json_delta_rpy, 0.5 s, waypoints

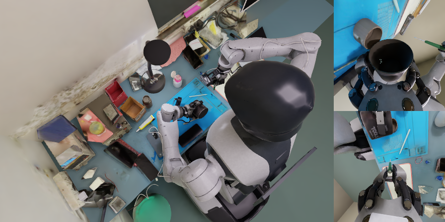R 305 -196 199, -15 31 -94, 95 -21 -22, 12. L 266 -63 80, -31 -82 -48, 30 -56 77, 95. Camera 113 308 1296, 21 -16 -96, -62 -78 -1

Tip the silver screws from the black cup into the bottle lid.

{"right": {"position": {"x": -0.1, "y": 0.0, "z": -0.1}, "rotation": {"roll": 0.0, "pitch": 0.0, "yaw": -0.1}, "grip": 0.00}, "left": {"position": {"x": 6.8, "y": -1.8, "z": 4.2}, "rotation": {"roll": -0.4, "pitch": 7.6, "yaw": 0.0}, "grip": 0.45}}
